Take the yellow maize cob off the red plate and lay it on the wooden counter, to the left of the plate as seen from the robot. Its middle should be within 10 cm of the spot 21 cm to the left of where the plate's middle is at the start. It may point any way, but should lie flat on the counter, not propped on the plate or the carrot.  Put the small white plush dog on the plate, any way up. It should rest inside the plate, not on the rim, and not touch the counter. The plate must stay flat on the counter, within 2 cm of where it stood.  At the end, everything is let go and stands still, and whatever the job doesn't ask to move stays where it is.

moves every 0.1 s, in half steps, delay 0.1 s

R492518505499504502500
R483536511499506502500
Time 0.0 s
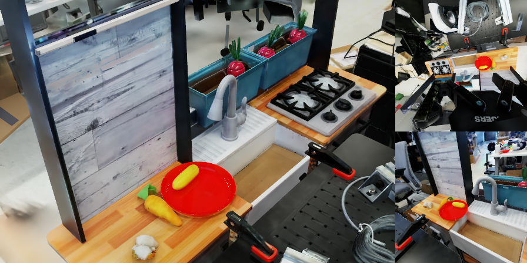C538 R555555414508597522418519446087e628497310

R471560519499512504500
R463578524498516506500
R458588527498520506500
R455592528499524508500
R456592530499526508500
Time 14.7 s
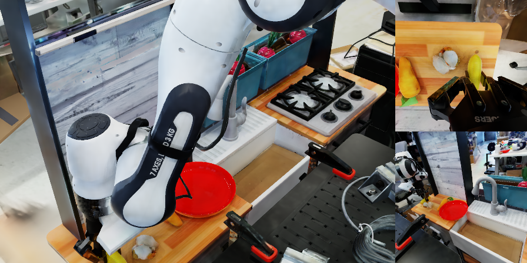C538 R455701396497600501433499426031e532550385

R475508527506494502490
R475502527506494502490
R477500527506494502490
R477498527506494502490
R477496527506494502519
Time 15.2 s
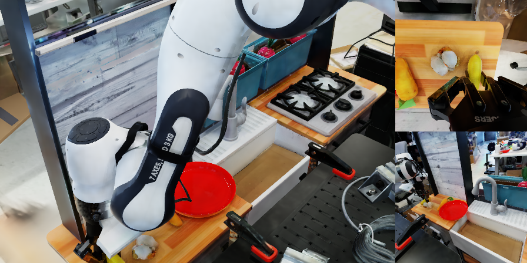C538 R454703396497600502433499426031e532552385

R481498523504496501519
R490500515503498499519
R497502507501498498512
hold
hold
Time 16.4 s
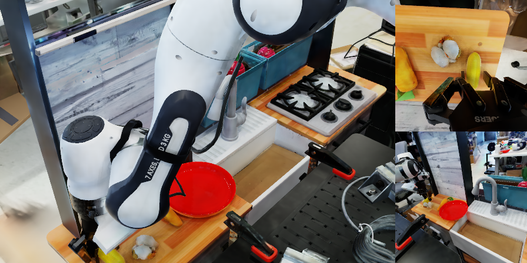C538 R451703399497600504435501424049e532554386

hold
hold
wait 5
R503480499
R504462500
R515430499501492498510
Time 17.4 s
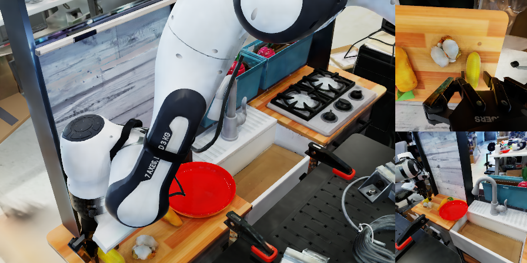C538 R451702399496600504435500424049e533552386

R530404499499482497510
R558410501498470495520
R580426505498462495512
R573454504498470495510
R574478503498470495512
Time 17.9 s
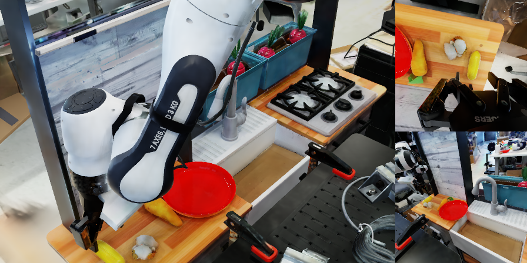C538 R456689401498600502448501414071e537542389

R566494500497472497511
R559500497497472497509
R546498496498478499500
R535496498497482501500
R529494498499486504500
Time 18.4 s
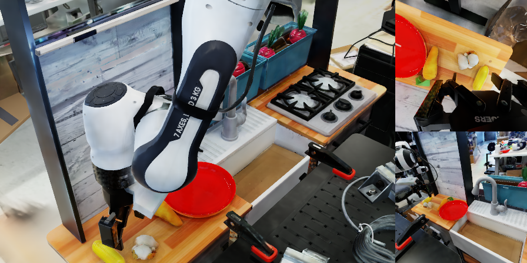C538 R467690402502600501462501407083e541538392

R524492499499488504500
R522494500499490504500
R520494499498492506500
R517494500500492506500
R515494499500494506500
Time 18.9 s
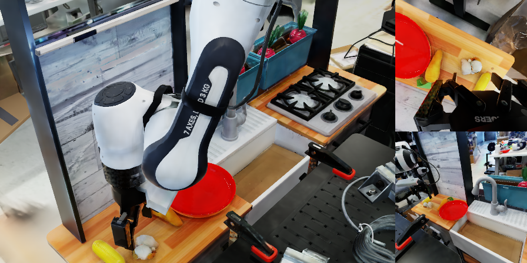C538 R471690403503600500469501405083e542537394

R510492497500496506500
R505492498500498506500
R501492498500498506500
R500492500500500506500
R498492499500500506500
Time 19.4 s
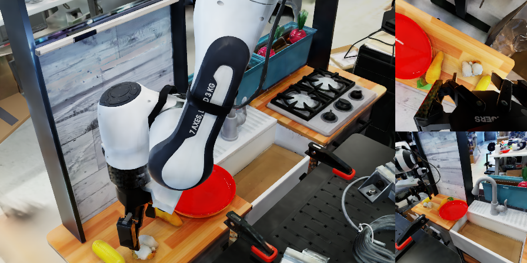C538 R472690402502600500471501404083e543536394

R502492501
R502494501
R503498503
hold
hold
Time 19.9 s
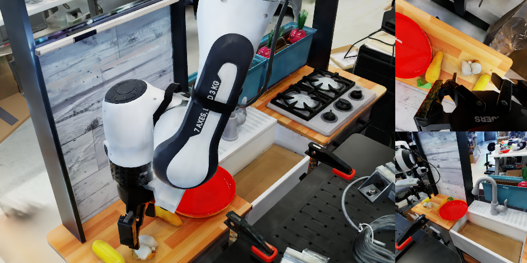C538 R472689402500600500471500404083e544535394

hold
hold
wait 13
R496518499500496500500
R497534497500492500500
R497536497500492500500
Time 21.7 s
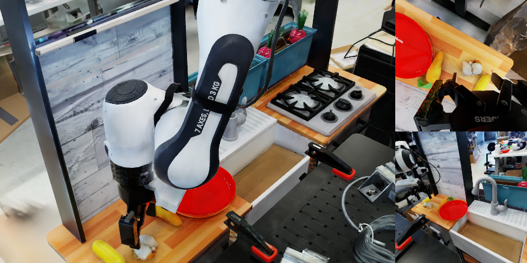C538 R473690403501600500472501404083e543536394

R495546496499494502500
R494548498
R494546500
R494544500
R492538499
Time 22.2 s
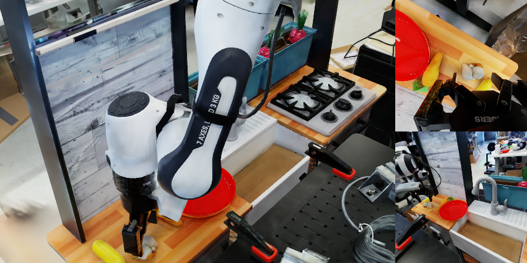C538 R473696402500600501474501404083e541540394

R492530499
R492528499
R494528500
R494532500
R494528500
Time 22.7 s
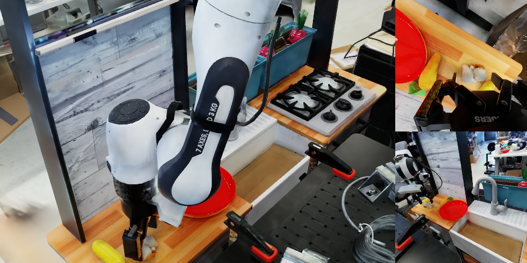C538 R473699402500600501474501403083e540543394

R494524498
R494518498
R494514498
R496512500
R496512499498498499460
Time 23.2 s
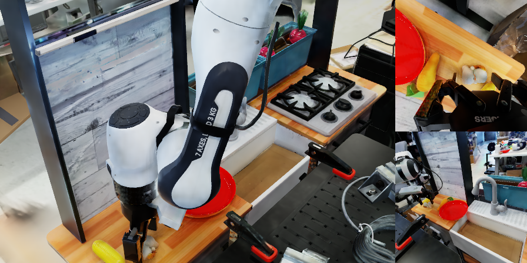C538 R472700402500600501474501403083e540544394

R496512499498498499460
R498510499498498499460
R499506497498498499460
R499502497500500500460
R501498498500500500460
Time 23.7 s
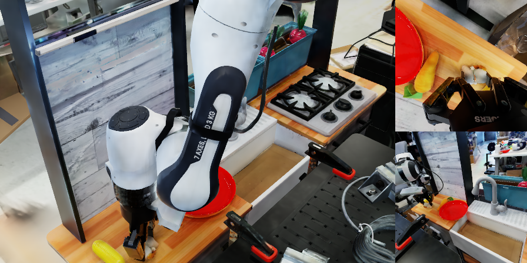C538 R472702402500600500475500403049e539546394

R501498498500500500460
R501498498500500500460
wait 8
R501478498
R501460498
R510422512500512500490
R523388528499522497490
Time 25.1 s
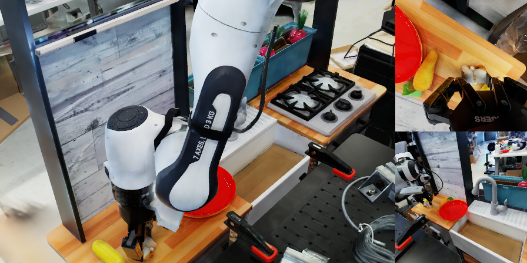C538 R470699403498600500474500403049e541542395

R547390550499534497490
R566402564498542495490
R571430555498540493490
R574456554497542492490
R573472556496546494490
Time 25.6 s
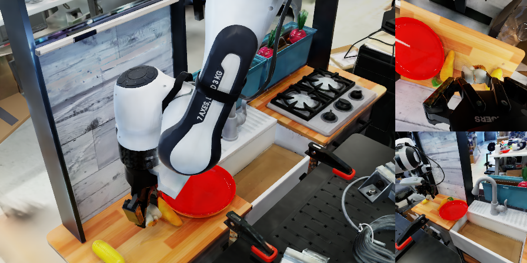C538 R475686414498600501456500410049e547534397

R561482543498538495490
R562484551498540495490
R561484558500546496490
R549484546499538497490
R552482554499540497490
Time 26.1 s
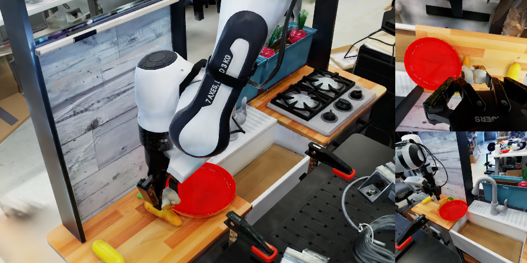C538 R485686426500600500435500424049e552532401

R554482559498544499490
R547482550500538500490
R551486556500538500490
R552492561500542500490
R547494557500538500490
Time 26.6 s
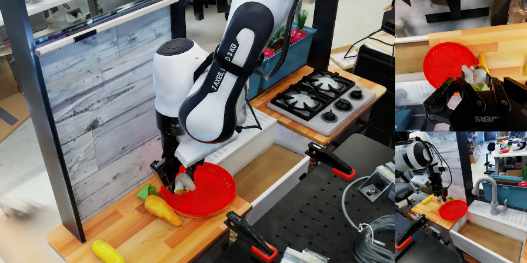C538 R493686437500600500420500440049e555532403

R542512557500536500490
R536526552500534500490
R527538547499532502490
R516538536499526502490
R505544526499518502490
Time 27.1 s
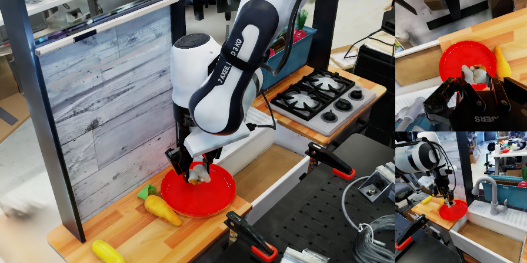C538 R500689445501600500412501452049e557534406

R500544517499512502490
R497542514501510503490
R495538513501508503490
R497532514501508503490
R495524513501506503490
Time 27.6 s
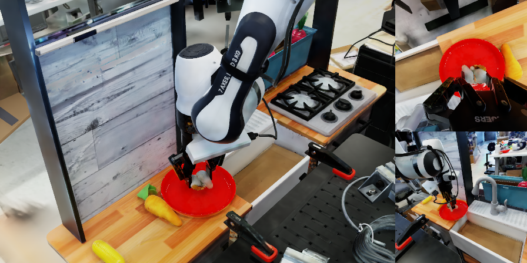C538 R501696446501600499411501455049e556539408

R496522511501506503490
R496522511
R498524510
R498522510
R498518510
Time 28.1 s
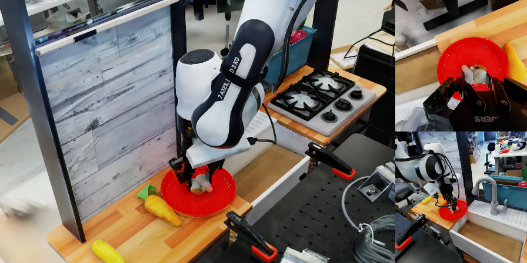C538 R501699446500600499411500455049e556541408

R496512509
R496508509
R498506510
R499506508502504501538
R499504504501502498538
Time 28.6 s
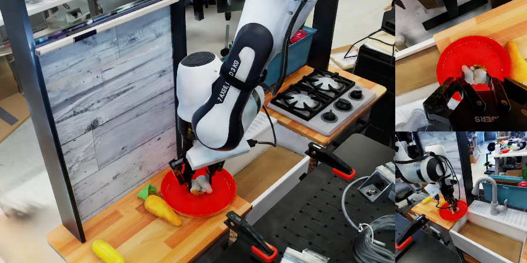C538 R501700447500600500410500456049e555543409

R497502501501502498538
R498500499500500500531
R501500498500500500521
R503500499500500500511
hold
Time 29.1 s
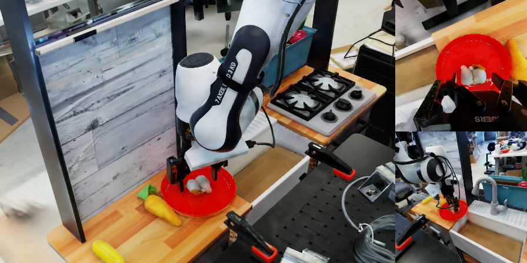C538 R500700447500600500410500457087e555543408

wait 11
R503482499
R503464499
R503424497
R507384494
R520356482
R536340467
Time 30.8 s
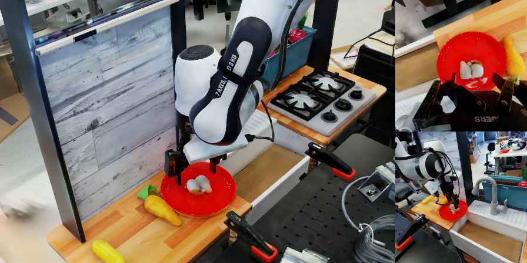C538 R498692449498600502410499457087e557536406

R551358455494502493500
R561380448494500493500
R551418455494500493500
R541450464494500493500
R529472475494500493500
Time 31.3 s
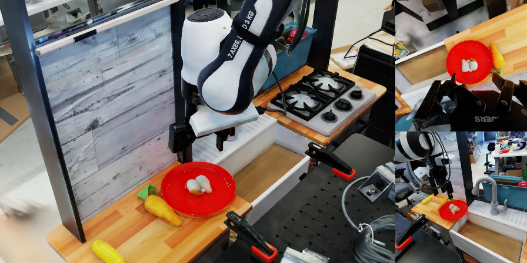C538 R503674444498600502410499457087e562521401

R519482484495500496500
R513484488495500496500
R512482492
R511482494
R508484497
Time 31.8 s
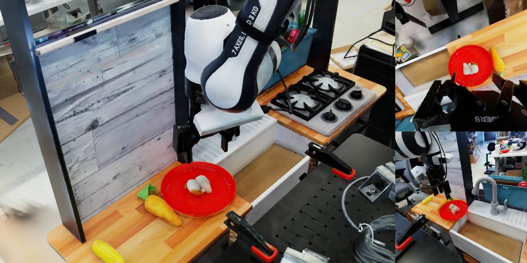C538 R505673442500600500409500458087e564519400

R505490498
hold
hold
R498504499
R497504501
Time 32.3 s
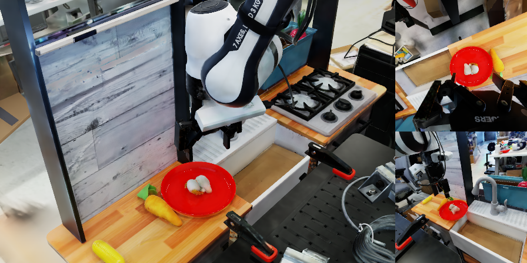C538 R506671442500600500409500458087e565517400

R497504503
R497504503
R497504503
R497504503
R497504503
R497504503
R497504503
R497504503
R497504503
R497504503
R497504503
R497504503
R497504503
R497504501
hold
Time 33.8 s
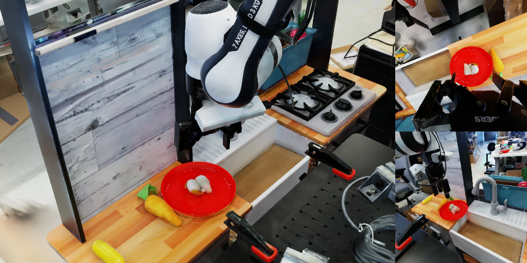C538 R506671442500600500410500457087e564517400

hold
hold
hold
hold
hold
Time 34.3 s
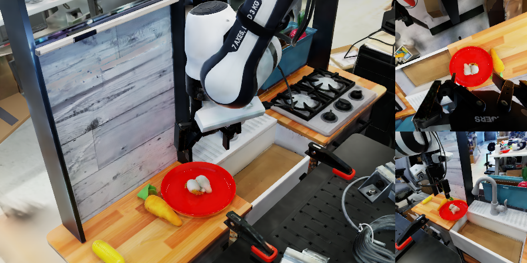C538 R506672442500600500410500457087e564518400

hold
hold
hold
hold
hold
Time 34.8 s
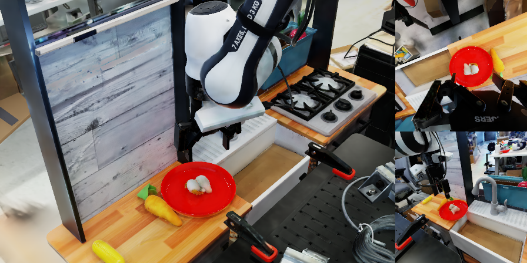C538 R506672442500600500410500457087e564518400

done
